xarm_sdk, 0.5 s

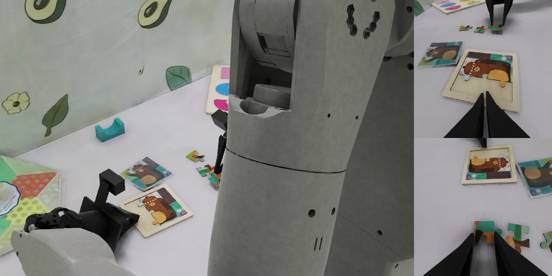R 369 -9 24, -1 73 -68, 99 -7 -8, 28. L 382 206 17, 12 -89 -45, -99 -13 -1, 4. Camera -329 611 823, 61 -51 -61, -64 -77 0
right.set_servo_cartesian([369.2, -8.6, 23.9, -172.9, -46.9, 81.0])
right.set_gripper_position(263)
left.set_servo_cartesian([382.4, 206.4, 17.3, -178.2, -63.3, -84.4])
left.set_gripper_position(33)

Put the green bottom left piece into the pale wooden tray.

right.set_servo_cartesian([373.7, 70.5, 37.9, -173.5, -47.7, 81.2])
right.set_gripper_position(229)
left.set_servo_cartesian([381.0, 206.2, 15.6, -179.7, -62.9, -82.8])
left.set_gripper_position(35)
